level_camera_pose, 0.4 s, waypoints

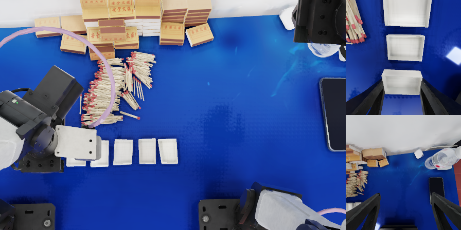R 269 541 285, -1 89 47, 100 1 0, 70. L -147 812 132, 0 100 1, 3 1 -100, 48. Camera 852, 10 97 24, 99 -10 0
R567635321499589547600501500070 L463703283500600501503501400048

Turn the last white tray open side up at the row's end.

R567635321499589546600501500070 L463703282499600500503500400043
